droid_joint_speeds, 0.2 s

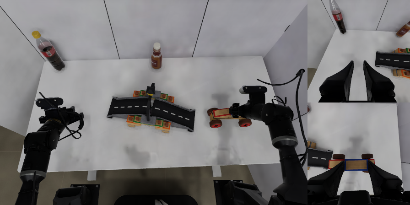R joints -12 71 -55 7 52 -15, 298 -341 149, 46 2 -89, 0 -100 -2, 63. L joints 5 56 -44 1 33 -2, 299 331 184, 73 6 -68, 7 -100 0, 25. Camera 2 13 852, 43 -1 -90, -2 -100 0

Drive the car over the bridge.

[0.64, -0.16, 0.17, -0.62, 0.01, 1.25, 0.48, 0.00, 0.00, 0.00, 0.00, 0.00, 0.00, 0.74]
